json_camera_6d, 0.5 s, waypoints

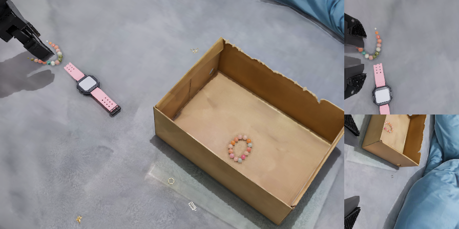R 257 238 596, 28 -39 88, 94 31 -16, 82. L -288 -151 951, 28 28 92, 58 71 -39, 30. Camera 840, 0 -48 -88
{"right": {"position": [0.257, 0.238, 0.596], "rotation": [0.212, -0.868, -0.449, 0.935, 0.313, -0.164], "gripper": 0.082}, "left": {"position": [-0.288, -0.151, 0.951], "rotation": [0.764, -0.644, -0.034, 0.583, 0.711, -0.393], "gripper": 0.030}}

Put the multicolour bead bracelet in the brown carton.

{"right": {"position": [0.257, 0.238, 0.596], "rotation": [0.212, -0.868, -0.449, 0.935, 0.313, -0.164], "gripper": 0.082}, "left": {"position": [-0.276, -0.129, 1.002], "rotation": [0.758, -0.651, -0.037, 0.589, 0.708, -0.390], "gripper": 0.028}}
